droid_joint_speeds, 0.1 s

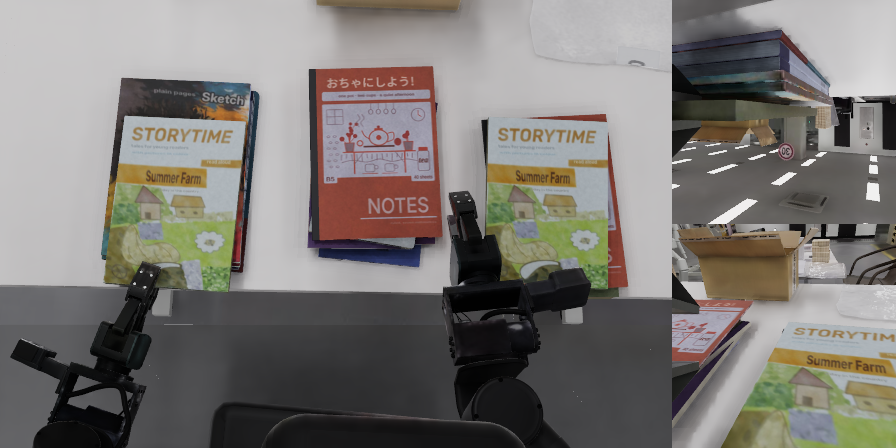R joints 10 -22 39 -106 -103 -32 -19, 406 -110 96, 85 17 -50, -49 -10 -87, 36. L joints 19 47 -45 -84 136 -17 -57, 288 298 58, 97 -24 -1, 1 0 100, 12. Camera 138 31 1152, 22 2 -98, 9 -100 0

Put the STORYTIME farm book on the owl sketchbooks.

[0.00, 0.00, 0.00, 0.00, 0.00, 0.00, 0.00, 0.66, -0.06, -0.08, -0.01, 0.19, -0.02, 0.09, -0.03, 1.00]
